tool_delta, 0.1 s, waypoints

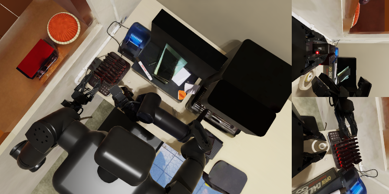R -146 1127 109, -33 84 43, 80 0 60, 44. L -267 1095 183, 59 -2 80, 80 0 -60, 49. Camera 1182, 0 100 7, 100 0 0

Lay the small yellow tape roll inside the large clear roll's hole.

R503500497500500501501 L498500500500500500481
